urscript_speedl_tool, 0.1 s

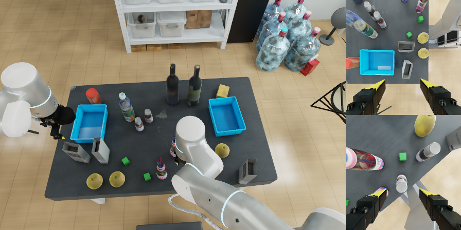R 58 1045 312, -1 100 0, 80 1 -60, 69. L -484 888 436, 0 100 0, 5 0 -100, 70. Camera 1204, 0 87 50, 100 0 0

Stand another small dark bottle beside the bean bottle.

speedl(in_tool([0.000, -0.021, 0.064, 0.04, 0.00, 0.00]), a=5) # right
rq_move(45) # right
speedl(in_tool([0.000, 0.000, 0.000, 0.00, 0.00, 0.00]), a=5) # left
rq_move(43) # left
